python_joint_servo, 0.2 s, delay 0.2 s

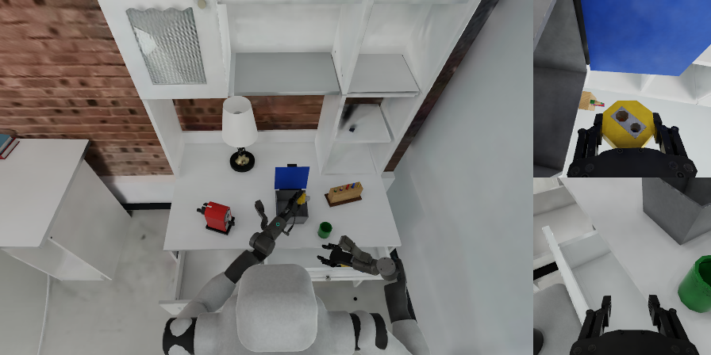R joints -29 42 17 -112 19 12 59, 330 -223 36, 45 74 -49, 86 -50 3, 44. L joints -20 6 45 -93 -116 -11 12, 525 -138 148, 78 -63 -4, 13 10 99, 54. Camera -96 25 1195, 57 -2 -82, -2 -100 1
right.servo_j([-0.515, 0.741, 0.305, -1.961, 0.325, 0.215, 1.029])
right.gripper.move(0.044)
left.servo_j([-0.347, 0.104, 0.789, -1.616, -2.024, -0.192, 0.215])
left.gripper.move(0.054)

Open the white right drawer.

right.servo_j([-0.389, 0.845, 0.119, -1.975, 0.287, 0.234, 1.069])
left.gripper.move(0.014)
